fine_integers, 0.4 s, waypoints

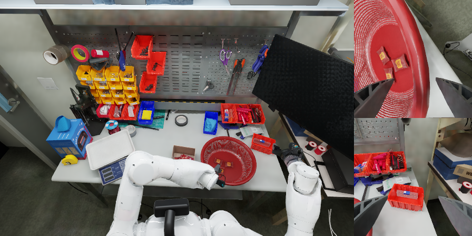R 397 -638 260, 84 -28 -47, -32 -95 0, 77. L 317 -256 88, 38 -36 -85, -62 59 -52, 64. Camera -126 -18 1120, 67 -3 -74, -6 -100 -2
39694,-63849,26016,25297,-4129,15152,7720,31704,-25555,8825,-11117,26059,-7293,6402

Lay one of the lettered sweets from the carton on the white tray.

39691,-63856,26027,25300,-4149,15142,7720,30741,-19953,15613,-14566,25236,-7050,6502
